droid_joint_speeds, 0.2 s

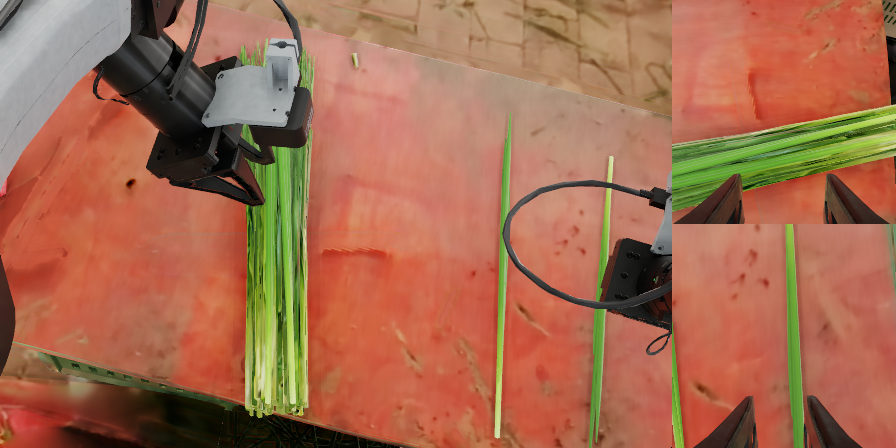R joints -24 96 66 -33 -8 -18, 372 -322 107, 46 -6 -89, -9 -100 2, 26. L joints -3 106 94 -75 38 85, 350 59 187, 2 -62 -79, -100 -3 0, 42. Camera 4 -9 718, 51 -2 -86, 19 -97 13

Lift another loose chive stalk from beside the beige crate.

[-0.07, 0.22, -0.10, 0.25, -0.03, -0.06, 0.73, 0.01, 0.02, -0.06, 0.05, 0.02, 0.00, 0.57]
